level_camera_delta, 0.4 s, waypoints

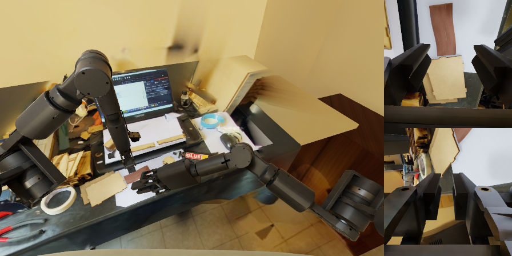R -166 534 317, -87 49 2, 49 87 -2, 13. L -207 496 388, 0 100 1, 45 1 -89, 49. Base. Camera 598, 1 66 75, 100 -1 0

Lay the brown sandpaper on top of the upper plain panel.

R510492487500500500501 L500522509500492500501 B500500500
